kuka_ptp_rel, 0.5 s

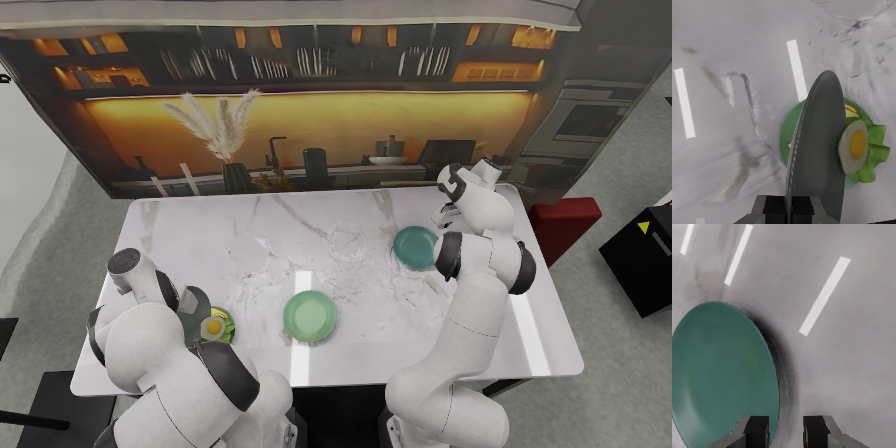R joints -24 53 3 -77 16 107 -13, 631 -411 64, -23 41 -88, 43 -77 -47, 18. L joints 34 -19 5 -156 7 141 94, 310 476 234, 3 9 -100, -26 -96 -9, 3. Camera -94 -4 1219, 55 -1 -84, -5 -100 -2

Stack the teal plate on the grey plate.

R: PTP_REL {A1 0.39, A2 -0.16, A3 1.22, A4 -5.56, A5 0.10, A6 5.63, A7 -0.04}
R: GRIP(19.8)
L: PTP_REL {A1 0.47, A2 6.89, A3 3.38, A4 9.27, A5 -2.51, A6 -3.74, A7 6.18}
L: GRIP(0.0)
